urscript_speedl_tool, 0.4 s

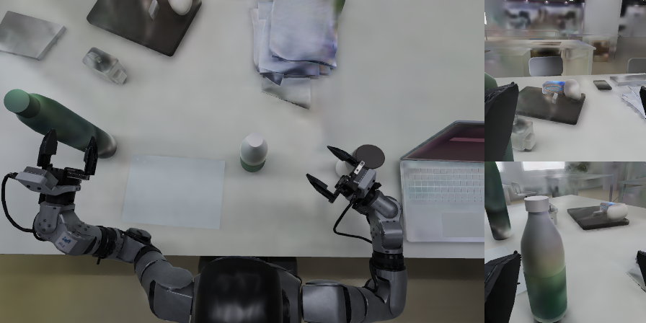R 176 625 129, -79 -5 61, 61 3 79, 79. L -349 531 162, 18 -18 97, 98 -1 -18, 79. Camera 850, -1 98 21, 100 1 0

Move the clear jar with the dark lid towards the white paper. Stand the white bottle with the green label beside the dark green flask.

speedl(in_tool([-0.038, 0.084, -0.208, -0.59, -0.21, -0.01]), a=5) # right
rq_move(0) # right
speedl(in_tool([-0.091, 0.242, 0.068, -0.91, -0.09, -0.16]), a=5) # left
rq_move(0) # left
